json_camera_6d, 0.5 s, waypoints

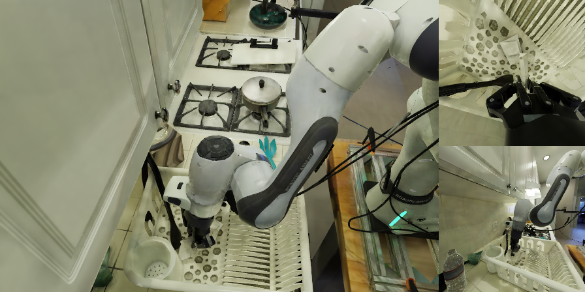R -68 250 812, -18 73 66, 53 64 -56, 14. Camera 852, 0 -66 -75
{"arm": {"position": [-0.068, 0.250, 0.812], "rotation": [0.828, -0.252, 0.501, 0.531, 0.640, -0.555], "gripper": 0.014}}

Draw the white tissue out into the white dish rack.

{"arm": {"position": [-0.064, 0.250, 0.816], "rotation": [0.838, -0.274, 0.472, 0.526, 0.637, -0.564], "gripper": 0.000}}
